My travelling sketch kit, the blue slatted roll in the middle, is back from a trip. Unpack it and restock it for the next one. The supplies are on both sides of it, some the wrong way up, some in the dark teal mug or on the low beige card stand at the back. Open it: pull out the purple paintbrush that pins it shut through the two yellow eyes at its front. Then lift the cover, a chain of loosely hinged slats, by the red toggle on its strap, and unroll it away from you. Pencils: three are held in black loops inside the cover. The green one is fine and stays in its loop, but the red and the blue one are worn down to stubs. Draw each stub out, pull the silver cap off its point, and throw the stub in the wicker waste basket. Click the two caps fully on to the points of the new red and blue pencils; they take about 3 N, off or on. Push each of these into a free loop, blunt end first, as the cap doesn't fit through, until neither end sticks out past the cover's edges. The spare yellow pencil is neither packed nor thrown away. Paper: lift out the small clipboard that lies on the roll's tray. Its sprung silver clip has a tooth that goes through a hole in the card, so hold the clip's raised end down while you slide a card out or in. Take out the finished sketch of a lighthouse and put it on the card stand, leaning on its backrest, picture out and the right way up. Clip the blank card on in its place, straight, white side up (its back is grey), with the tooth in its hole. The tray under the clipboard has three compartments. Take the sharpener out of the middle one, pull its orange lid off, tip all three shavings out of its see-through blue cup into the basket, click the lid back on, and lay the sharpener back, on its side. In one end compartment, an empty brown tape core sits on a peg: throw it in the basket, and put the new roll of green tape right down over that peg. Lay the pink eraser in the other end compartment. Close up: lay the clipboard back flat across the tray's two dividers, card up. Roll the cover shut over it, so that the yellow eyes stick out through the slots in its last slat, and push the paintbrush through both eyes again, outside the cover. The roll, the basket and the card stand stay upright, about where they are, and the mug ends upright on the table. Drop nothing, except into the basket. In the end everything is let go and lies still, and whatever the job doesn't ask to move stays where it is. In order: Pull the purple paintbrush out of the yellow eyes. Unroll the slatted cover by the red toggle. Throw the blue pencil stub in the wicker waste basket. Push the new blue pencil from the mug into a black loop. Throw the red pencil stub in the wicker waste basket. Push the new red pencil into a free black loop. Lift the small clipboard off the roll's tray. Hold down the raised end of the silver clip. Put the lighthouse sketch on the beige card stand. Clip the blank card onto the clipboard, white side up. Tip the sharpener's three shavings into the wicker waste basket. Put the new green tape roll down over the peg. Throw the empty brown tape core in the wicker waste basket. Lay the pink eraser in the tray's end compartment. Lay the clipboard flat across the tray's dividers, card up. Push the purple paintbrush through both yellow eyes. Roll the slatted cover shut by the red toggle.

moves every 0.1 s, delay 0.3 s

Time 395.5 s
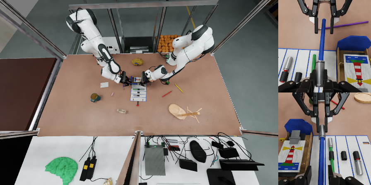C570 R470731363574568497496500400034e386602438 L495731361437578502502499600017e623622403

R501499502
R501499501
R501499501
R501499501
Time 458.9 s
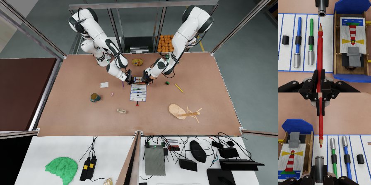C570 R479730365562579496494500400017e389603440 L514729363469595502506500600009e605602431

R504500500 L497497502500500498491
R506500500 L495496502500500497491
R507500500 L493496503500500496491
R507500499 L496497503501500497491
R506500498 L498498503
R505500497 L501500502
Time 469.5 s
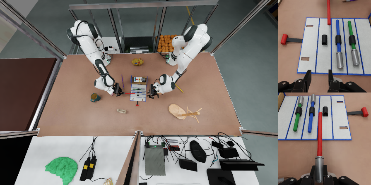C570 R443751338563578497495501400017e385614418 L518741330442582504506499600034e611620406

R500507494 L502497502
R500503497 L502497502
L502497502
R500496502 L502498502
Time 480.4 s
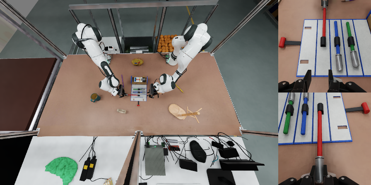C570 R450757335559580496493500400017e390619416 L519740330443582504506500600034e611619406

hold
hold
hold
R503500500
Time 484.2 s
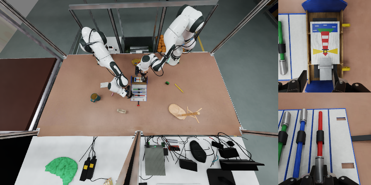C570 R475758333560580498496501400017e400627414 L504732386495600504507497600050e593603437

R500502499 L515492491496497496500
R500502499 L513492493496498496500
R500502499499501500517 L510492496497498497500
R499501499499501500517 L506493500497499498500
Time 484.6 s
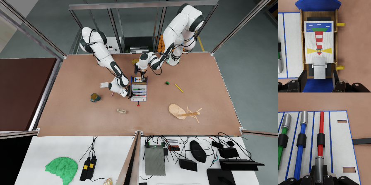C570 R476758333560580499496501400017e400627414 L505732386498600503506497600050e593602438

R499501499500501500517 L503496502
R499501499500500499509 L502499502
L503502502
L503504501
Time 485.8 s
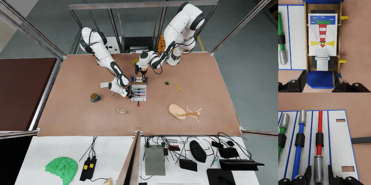C570 R476758333560580497495500400034e399628414 L508730386501600500504500600050e594601440

R480467516500499502512
R475464531501499504512
R469462544502498507510
R467463553502499509514
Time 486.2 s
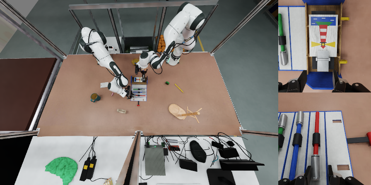C570 R475755330561579496494499400035e398625415 L508730385500600499504500600050e594601440

R466465558502500510514
R466468561502501510514
R471475550501501509500
R470476549501501509515
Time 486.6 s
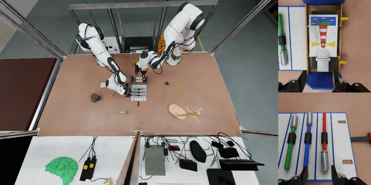C570 R469748339558582497496499400058e395618420 L508730385500600499504501600050e594601440

R469477548501502509514
R467476551501502510513
R472478544501502508500
R472476546501502508514
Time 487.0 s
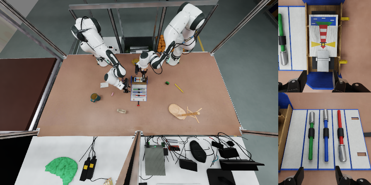C570 R464743350552586498497500400074e391609429 L508730385500600499504501600050e594601440

R471475548500502508514
R469475549500502508513
R473477544500502507500
R474477541500502506500
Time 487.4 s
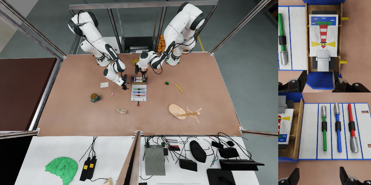C570 R459739360545589499497500400087e387603437 L508730385500600499504500600050e594601440

R476479537500502505500
R477481533500502504500
R479484530500502504500
R481485527500502504500
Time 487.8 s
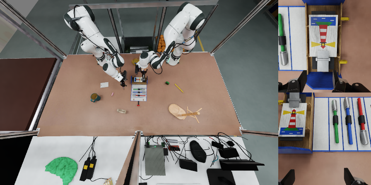C570 R454735369540592499497500400088e381599444 L508730385500600500504500600050e594601440

R484487525500502503500
R486487523500502502500
R486488522
R486488521499502502500
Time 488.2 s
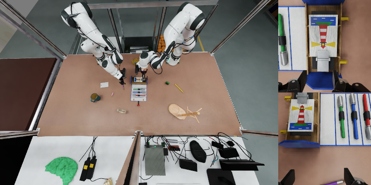C570 R452733373537593500497501400088e378597447 L508730385500600500505500600050e594601440

R486488521499502503500
R488488519
R490489517
R492490515
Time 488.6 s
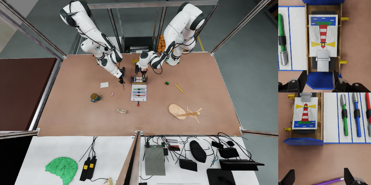C570 R450732376535594500497501400088e376596450 L508730385500600500505500600050e594601440

R492491514
R492492513
R492492513
R493491512
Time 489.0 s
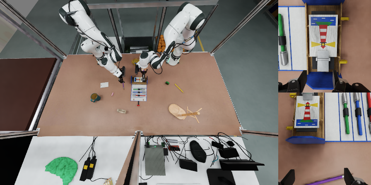C570 R449731377535594499497501400088e374595451 L508730385500600500505500600050e594601440

R495492508
R497493504
R498496500
R500500498
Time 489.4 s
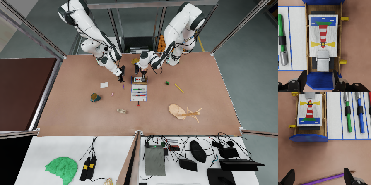C570 R448730381534594499496500400088e372594453 L508730385500600500505500600050e594601440

R501502497
R502503498
R502503498
R502503498
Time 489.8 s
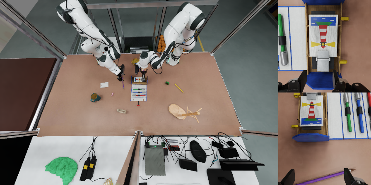C570 R447729381534594498495500400088e370594455 L508730385500600500505500600050e594601440

R502503498
R502503498
R502503498
R502503498
R502503498 L499511500
R502503498 L498522499
R503502498 L498532499
R503501497 L497538498
R503500498 L497537497
R502499499 L497532497
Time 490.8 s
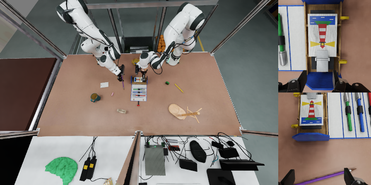C570 R447729381534594498495500400088e370594455 L508733386500600500505500600050e593602439

L497526497
L498520497499497500500
L498516497499497500500
L499514497499497500500
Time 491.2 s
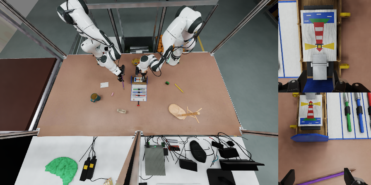C570 R447729380534594498495500400088e371594454 L508742387500600501507499600050e591605436

L499513497499497500500
L499514497499497499500
L499513497499497499500
L498513497499497499500
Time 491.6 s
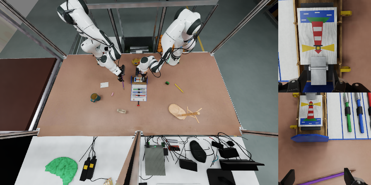C570 R447729381534594498496500400088e371594454 L508745387500600501507499600050e589606434

L497511496499497500500
L497509496499497500500
L497507496499497500500
L498506496499497500500
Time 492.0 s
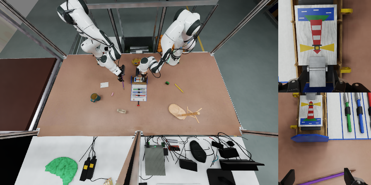C570 R447729381534594498496500400088e371594454 L509747387500600501507499600050e589607433

L498505496499497499500
L498505497
L497504498
L495502499
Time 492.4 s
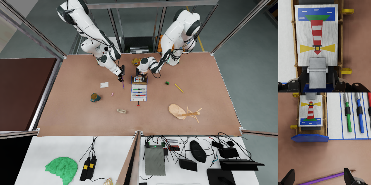C570 R447729381534594498496500400088e371594454 L509748387500600501506499600050e588607433

L495500498
L497499498
L499499498
hold
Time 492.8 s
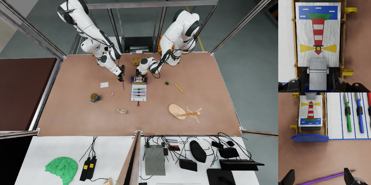C570 R447729381534594498496500400088e371594454 L508749387500600500504500600050e587608432

hold
L502500501
L502500501
L502500501
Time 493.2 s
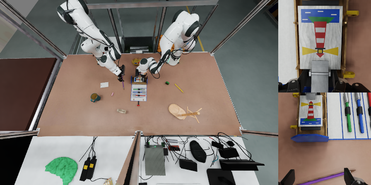C570 R447729381534594498495500400088e371594454 L508749386500600500504500600050e587608432

L502500501
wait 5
L500499500500500501460
L500499500500500501460
L500499500500500501460
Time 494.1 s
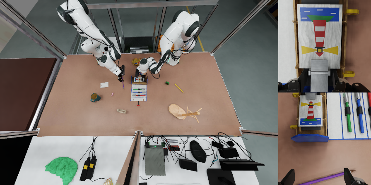C570 R447729381534594498495500400088e371594454 L508749386501600500504500600050e587608432

L500499500500500501462
L500499500500500501462
L500499500500500501462
hold
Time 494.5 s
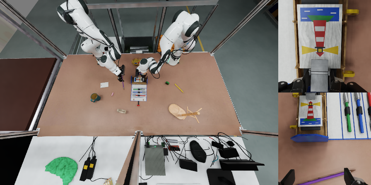C570 R447729380534594498495500400088e371594454 L508749386501600500504500600038e587608432

hold
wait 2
L500494502
L500489503
L500475507
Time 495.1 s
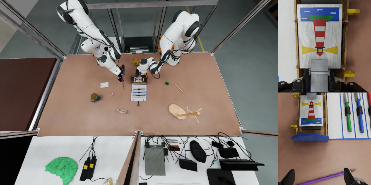C570 R447729381534594498495500400088e371594454 L508749386500600500504500600038e587608432

L501461512
L503462513
L506462525
L508465535
